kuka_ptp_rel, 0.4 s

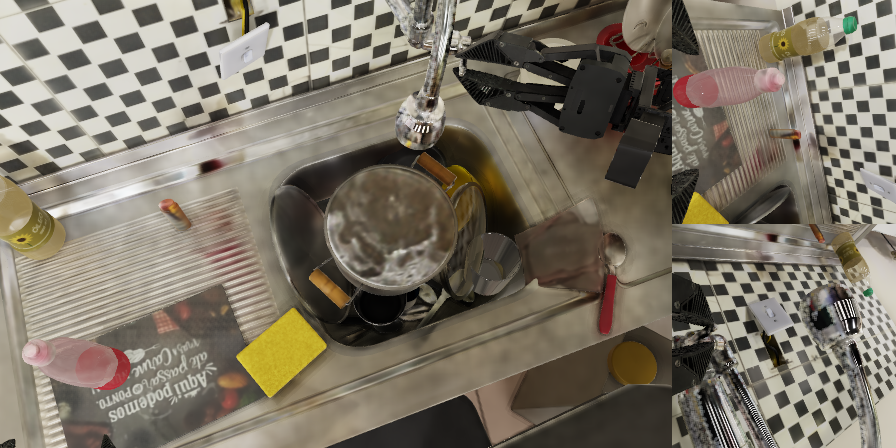R joints 5 -28 -18 -116 16 -24 53, 483 -214 332, 69 69 -21, 43 -17 88, 16. L joints 57 9 49 -161 26 46 -34, 269 329 216, 78 -23 -58, -29 -96 -2, 95. Camera 171 54 844, 33 -12 -94, -34 -94 0

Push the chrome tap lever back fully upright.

R: PTP_REL {A1 -3.13, A2 4.06, A3 -0.95, A4 -9.05, A5 -13.22, A6 34.78, A7 8.19}
R: GRIP(14.6)
